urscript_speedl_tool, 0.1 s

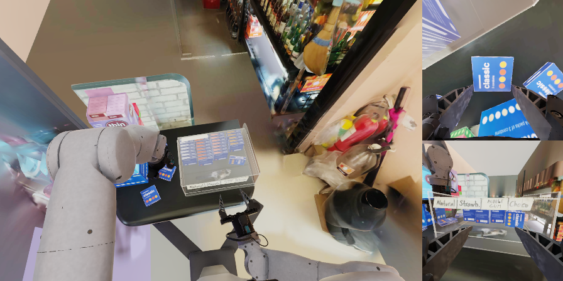R 76 786 195, -30 0 95, 95 0 30, 77. L -223 837 317, -5 100 2, -30 1 -95, 67. Camera 868, 0 88 48, 100 0 0

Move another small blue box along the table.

speedl(in_tool([0.000, 0.000, 0.000, 0.00, 0.00, 0.00]), a=5) # right
rq_move(18) # right
speedl(in_tool([0.073, 0.189, -0.017, 0.03, 0.05, -0.35]), a=5) # left
rq_move(56) # left
